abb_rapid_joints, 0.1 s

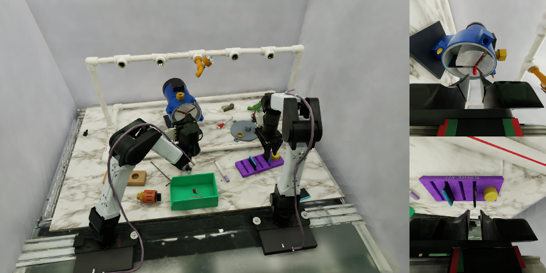R joints -6 101 71 -60 1 -19, 271 -343 83, -1 -1 -100, 24 -97 1, 22. L joints -51 123 62 59 -63 -88, 434 -11 162, 98 21 -1, 2 -6 100, 26. Camera -425 22 886, 71 -9 -70, -12 -99 0
T_ROB_R: MoveAbsJ [-5.8,100.5,70.6,-60.4,1.0,-19.3], vmax, fine, tool0;
T_ROB_R: g_MoveTo 21.9;
T_ROB_L: MoveAbsJ [-51.3,122.9,62.1,58.7,-63.3,-88.4], vmax, fine, tool0;
T_ROB_L: g_MoveTo 26.3;

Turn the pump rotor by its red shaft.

T_ROB_R: MoveAbsJ [-5.9,100.0,69.6,-59.5,0.7,-19.5], vmax, fine, tool0;
T_ROB_R: g_MoveTo 22.3;
T_ROB_L: MoveAbsJ [-51.3,123.4,62.3,59.3,-62.8,-88.0], vmax, fine, tool0;
T_ROB_L: g_MoveTo 26.8;
